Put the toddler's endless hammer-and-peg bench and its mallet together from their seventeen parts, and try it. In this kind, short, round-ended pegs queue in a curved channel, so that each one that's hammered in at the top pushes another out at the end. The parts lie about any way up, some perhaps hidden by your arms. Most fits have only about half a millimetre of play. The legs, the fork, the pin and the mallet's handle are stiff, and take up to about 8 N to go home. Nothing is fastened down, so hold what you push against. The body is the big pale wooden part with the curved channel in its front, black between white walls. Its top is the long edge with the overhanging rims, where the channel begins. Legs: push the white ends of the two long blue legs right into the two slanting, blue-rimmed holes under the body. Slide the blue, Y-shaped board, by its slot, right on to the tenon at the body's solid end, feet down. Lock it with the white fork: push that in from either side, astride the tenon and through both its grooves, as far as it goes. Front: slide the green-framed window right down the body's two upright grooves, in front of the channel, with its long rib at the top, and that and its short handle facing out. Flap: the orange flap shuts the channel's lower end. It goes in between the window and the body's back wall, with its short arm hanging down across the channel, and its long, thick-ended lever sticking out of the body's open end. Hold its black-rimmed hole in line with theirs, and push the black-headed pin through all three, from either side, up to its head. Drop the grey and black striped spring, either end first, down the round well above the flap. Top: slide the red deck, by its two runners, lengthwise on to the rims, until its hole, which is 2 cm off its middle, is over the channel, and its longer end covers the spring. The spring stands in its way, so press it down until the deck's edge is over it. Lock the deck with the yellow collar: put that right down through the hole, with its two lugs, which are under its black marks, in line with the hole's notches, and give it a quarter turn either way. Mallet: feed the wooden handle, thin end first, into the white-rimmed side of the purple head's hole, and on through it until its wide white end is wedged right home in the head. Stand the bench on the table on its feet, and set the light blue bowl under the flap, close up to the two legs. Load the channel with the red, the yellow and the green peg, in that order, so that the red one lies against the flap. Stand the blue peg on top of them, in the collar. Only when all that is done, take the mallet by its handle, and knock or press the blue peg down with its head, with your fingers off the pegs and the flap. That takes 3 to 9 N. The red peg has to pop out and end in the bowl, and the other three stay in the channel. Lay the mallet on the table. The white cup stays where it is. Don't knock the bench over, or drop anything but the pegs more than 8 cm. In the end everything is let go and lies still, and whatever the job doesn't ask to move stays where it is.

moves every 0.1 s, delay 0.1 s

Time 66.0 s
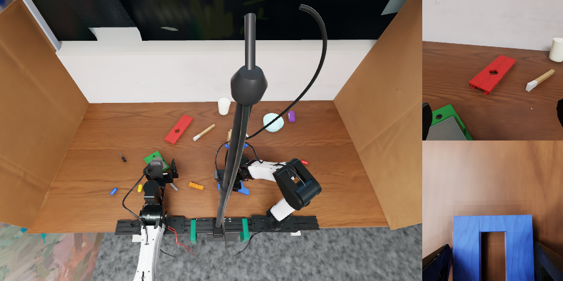C557 R518750340449586499498500600056 L451709354504510599599486498091

R502501501500500499487
R502501501501500499487
R502501501500500499487
R502501501
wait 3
R499485500500501501490 L508498499500506512460
R498470499499501501490 L516496499500511525460
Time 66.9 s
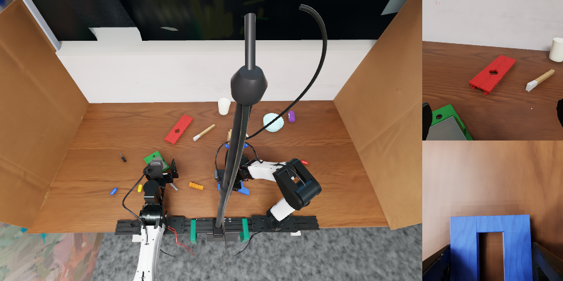C557 R518750340450587498498501600056 L451709354504510599599488497071

R489450493494503503490 L525493497501517534460
R475433494492504507490 L530490496502520538478
R462419489489506510490 L532491495502521539490
R459415477483507510490 L533494495501522540500
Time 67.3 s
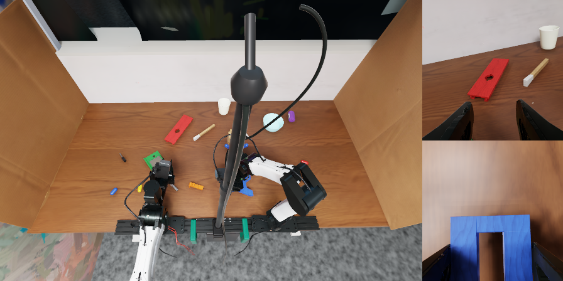C557 R518737334457589487501515599056 L458704352518508598596521481031

R463414474481514506490 L532497495502522540500
R466414477481521503490 L532497495504523539500
R470427501489531501490 L533497494505523538500
R473440521495539499490 L534497493506524538500
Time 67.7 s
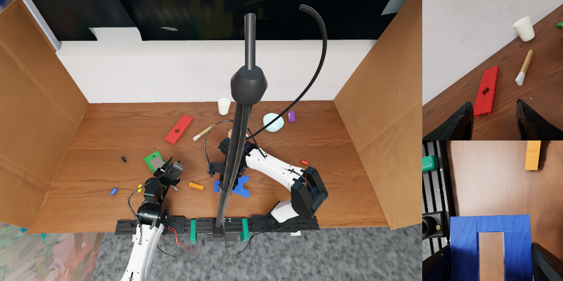C557 R510716327459588476517533593056 L467701350534512593576555465031

R480457540500543499490 L533497492508524537500
R485469551502544499490 L532496491510524536500
R488479558503544501490 L532497490512524535500
R490479563505544503490 L532496490513525534500
